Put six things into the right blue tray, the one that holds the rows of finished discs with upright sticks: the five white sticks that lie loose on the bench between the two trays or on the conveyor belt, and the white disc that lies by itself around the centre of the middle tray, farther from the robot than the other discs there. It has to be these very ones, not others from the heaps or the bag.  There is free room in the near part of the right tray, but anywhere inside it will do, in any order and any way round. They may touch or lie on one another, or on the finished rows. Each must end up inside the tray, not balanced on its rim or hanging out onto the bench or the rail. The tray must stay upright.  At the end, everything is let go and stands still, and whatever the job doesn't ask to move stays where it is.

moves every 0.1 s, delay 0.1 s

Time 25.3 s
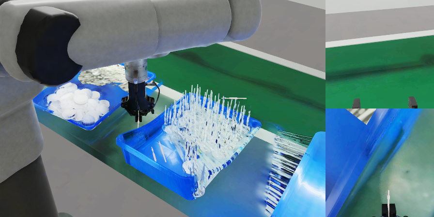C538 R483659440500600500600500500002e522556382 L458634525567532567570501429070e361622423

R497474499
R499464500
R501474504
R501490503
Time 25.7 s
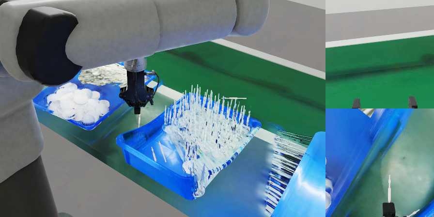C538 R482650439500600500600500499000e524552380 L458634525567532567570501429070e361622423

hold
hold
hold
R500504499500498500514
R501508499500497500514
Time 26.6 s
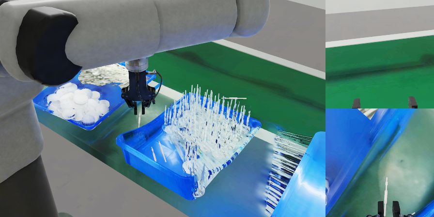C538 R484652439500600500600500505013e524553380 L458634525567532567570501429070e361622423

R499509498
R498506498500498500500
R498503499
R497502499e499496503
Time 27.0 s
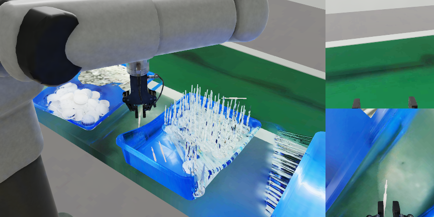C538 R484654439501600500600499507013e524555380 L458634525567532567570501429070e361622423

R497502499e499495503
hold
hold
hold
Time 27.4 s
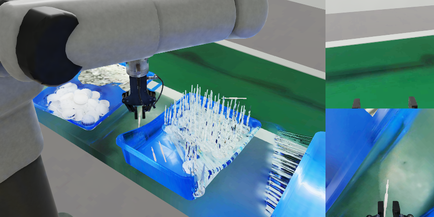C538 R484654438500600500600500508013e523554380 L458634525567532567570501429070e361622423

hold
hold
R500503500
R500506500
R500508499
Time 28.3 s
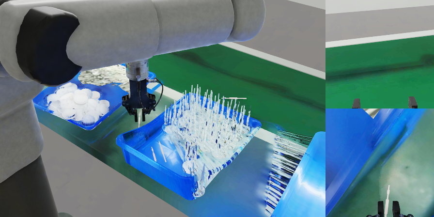C538 R484657439501600500600499508013e523555381 L458634525567532567570501429070e361622423

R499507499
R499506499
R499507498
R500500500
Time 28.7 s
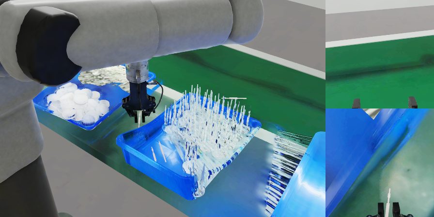C538 R483659439500600501600500508012e522557381 L458634525567532567570501429070e361622423

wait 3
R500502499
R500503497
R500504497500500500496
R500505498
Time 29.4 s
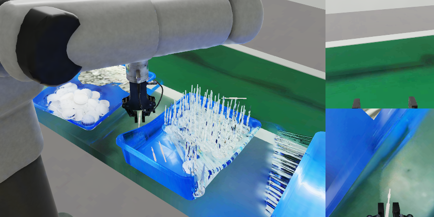C538 R483659439500600500600500508011e522557381 L458634525567532567570501429070e361622423

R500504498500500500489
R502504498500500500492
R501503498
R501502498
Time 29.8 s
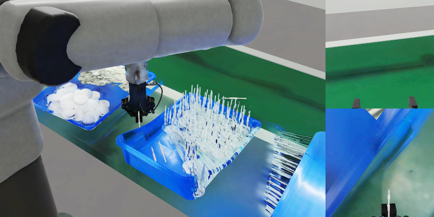C538 R483660439500600501600500509003e522557381 L458634525567532567570501429070e361622423

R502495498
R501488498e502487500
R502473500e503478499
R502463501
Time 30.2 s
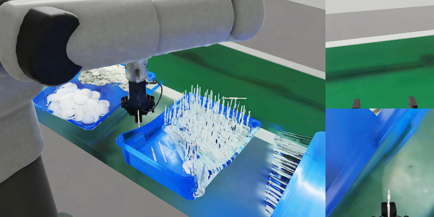C538 R483656438499600500600501508003e523555381 L458634525567532567570501429070e361622423

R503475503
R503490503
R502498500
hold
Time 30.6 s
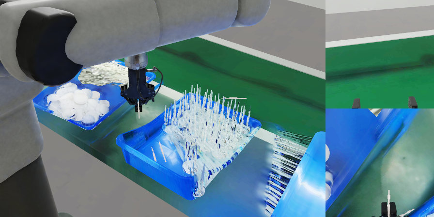C538 R483649439500600500600500509003e524548379 L458634525567532567570501429070e361622423

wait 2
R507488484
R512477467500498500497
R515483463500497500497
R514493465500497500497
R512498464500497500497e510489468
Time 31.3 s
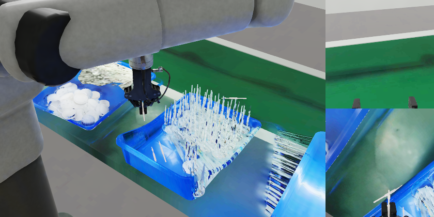C538 R487643427500600500599500512003e529544369 L458634525567532567570501429070e361622423

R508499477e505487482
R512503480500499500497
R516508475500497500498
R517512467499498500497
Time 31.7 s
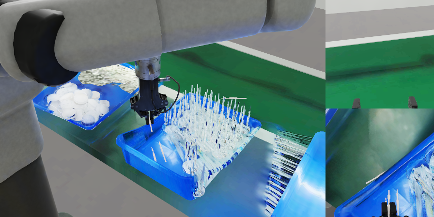C538 R492643417501600501599499517003e532542360 L458634525567532567570501429070e361622423

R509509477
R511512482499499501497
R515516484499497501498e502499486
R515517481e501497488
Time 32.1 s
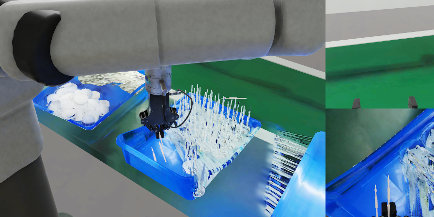C538 R498648409501600501598499520003e534544350 L458634525567532567570501429070e361622423

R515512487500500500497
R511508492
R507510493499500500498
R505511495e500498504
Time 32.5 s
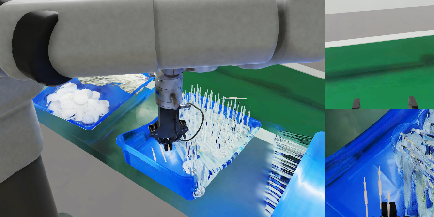C538 R503652405500600501598499521003e534544346 L458634525567532567570501429070e361622423

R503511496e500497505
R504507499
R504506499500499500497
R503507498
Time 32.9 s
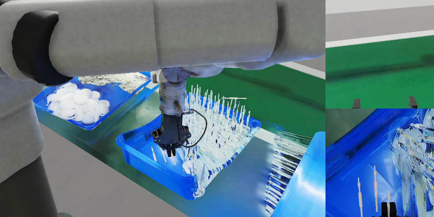C538 R505655404500600500598499522003e534544347 L458634525567532567570501429070e361622423

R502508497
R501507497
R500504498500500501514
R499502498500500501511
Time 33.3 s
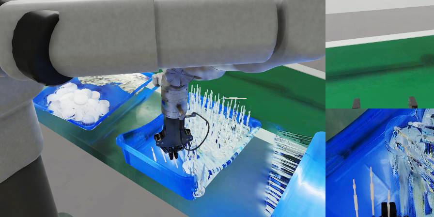C538 R506657403500600500597500522004e534544347 L458634525567532567570501429070e361622423

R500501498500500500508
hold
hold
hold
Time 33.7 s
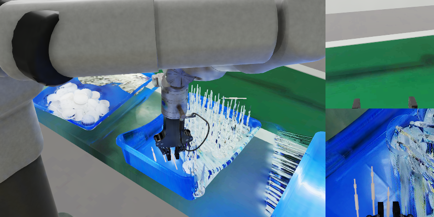C538 R505658403500600501597500523013e534544347 L458634525567532567570501429070e361622423

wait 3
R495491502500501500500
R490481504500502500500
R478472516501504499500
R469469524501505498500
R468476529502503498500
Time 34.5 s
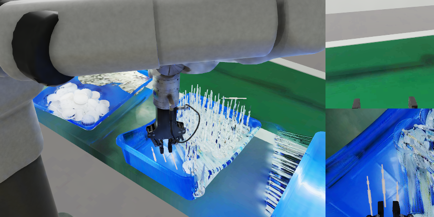C538 R499651405501600499599500516013e533542349 L458634525567532567570501429070e361622423

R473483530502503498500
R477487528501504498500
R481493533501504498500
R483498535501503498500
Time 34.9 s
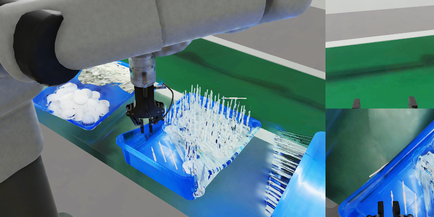C538 R489644415503600500600497508013e530538363 L458634525567532567570501429070e361622423

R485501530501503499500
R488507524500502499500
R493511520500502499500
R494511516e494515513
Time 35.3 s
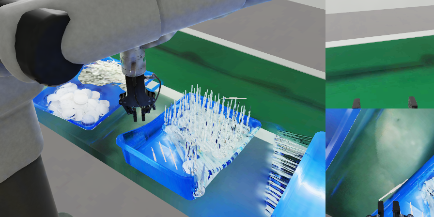C538 R484646426505600500600495503013e526539375 L458634525567532567570501429070e361622423

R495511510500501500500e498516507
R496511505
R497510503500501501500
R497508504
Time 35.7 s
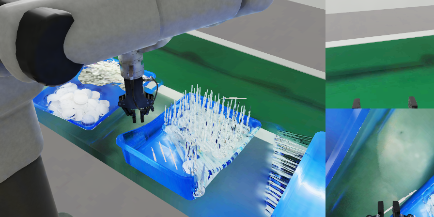C538 R483650429505600500600495502013e525544379 L458634525567532567570501429070e361622423

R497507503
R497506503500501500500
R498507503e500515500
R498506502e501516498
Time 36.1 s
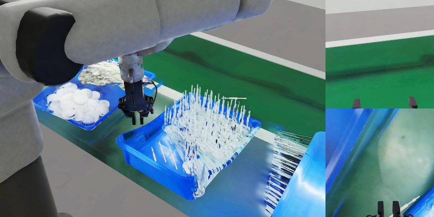C538 R483653430505600500600495500013e524546379 L458634525567532567570501429070e361622423

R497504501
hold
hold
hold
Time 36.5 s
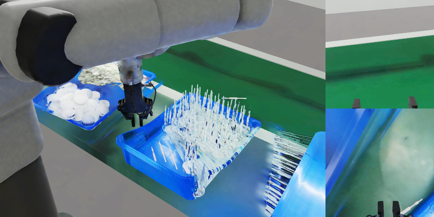C538 R482654431505600500600495500013e524550379 L458634525567532567570501429070e361622423

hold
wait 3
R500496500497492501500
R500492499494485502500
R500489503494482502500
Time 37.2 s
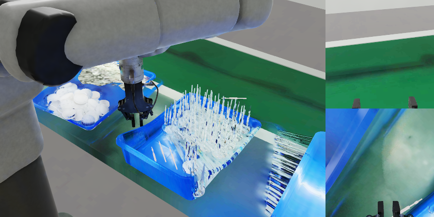C538 R483654430504600498600496505013e524550379 L458634525567532567570501429070e361622423

R500490503494482502500
R499491502494482502500
R498492501494482503500e492490513
R497494500493482503500e484471522
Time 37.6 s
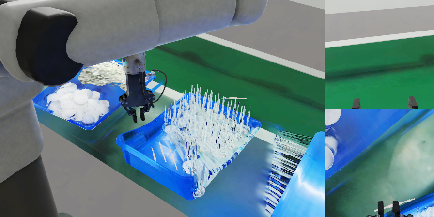C538 R483650430502599488594502535013e522548382 L458634525567532567570501429070e361622423

R503492501493481501500
R504490502494481500505
R502492500493482500505e479475520
R501493499493482501508e474472522
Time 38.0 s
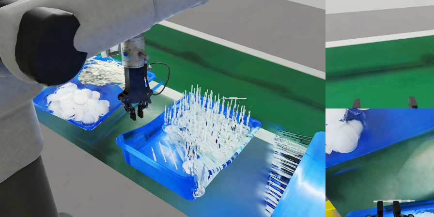C538 R482648429502598478580511558016e516538390 L458634525567532567570501429070e361622423

R503492501494481501505
R505492500494481500507
R504493499493481500505
R503494499493481501508
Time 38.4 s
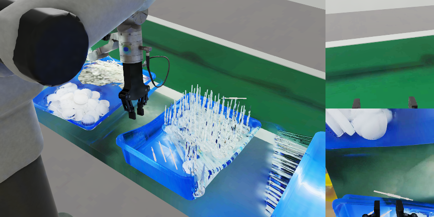C538 R482645428506595470561520576024e507530397 L458634525567532567570501429070e361622423

R503494499493481501505e490500507
R503495497493481501507e496505504
R497498495493483503505
R499499494493482502508
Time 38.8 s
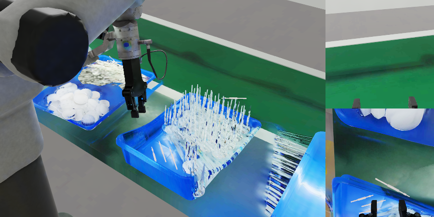C538 R483643427513592463538530588032e502529401 L458634525567532567570501429070e361622423

R502499495493481502506e496505504
R503499495493481502508e500509503
R498502494493483503505
R499502494493482503507
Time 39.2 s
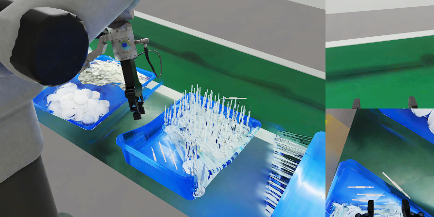C538 R484643425521589459512540591041e499530403 L458634525567532567570501429070e361622423

R500502494492481502505
R501503493492481501507e498511504
R501504494493481502505e501513503
R497505492492483504508
